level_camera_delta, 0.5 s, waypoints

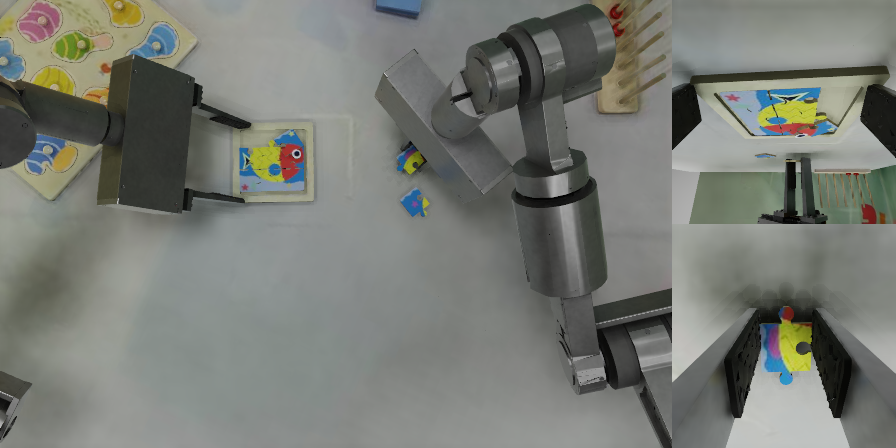R 126 769 163, -3 100 1, 63 3 -77, 27. L -116 767 150, 65 76 -5, 7 1 100, 94. Camera 789, 2 100 9, 100 -2 0

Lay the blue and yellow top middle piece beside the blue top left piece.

R500502499500500500517 L500500500500500500500
